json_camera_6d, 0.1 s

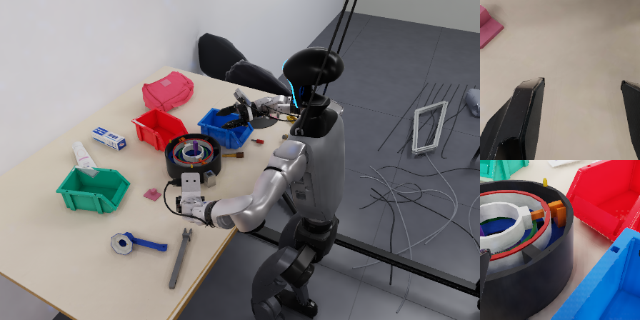R -63 -139 1365, -95 30 -11, -27 -57 77, 81. L -151 115 1146, -21 -8 97, 98 -1 21, 42. Camera 881, 0 -77 -64
{"right": {"position": [-0.063, -0.139, 1.365], "rotation": [-0.170, -0.763, -0.624, -0.269, -0.573, 0.774], "gripper": 0.081}, "left": {"position": [-0.151, 0.115, 1.146], "rotation": [0.012, -0.996, -0.083, 0.977, -0.006, 0.214], "gripper": 0.042}}

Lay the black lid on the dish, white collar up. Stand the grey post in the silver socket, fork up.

{"right": {"position": [-0.035, -0.175, 1.407], "rotation": [-0.226, -0.793, -0.566, -0.074, -0.565, 0.822], "gripper": 0.082}, "left": {"position": [-0.161, 0.152, 1.101], "rotation": [0.055, -0.987, 0.149, 0.992, 0.071, 0.105], "gripper": 0.042}}
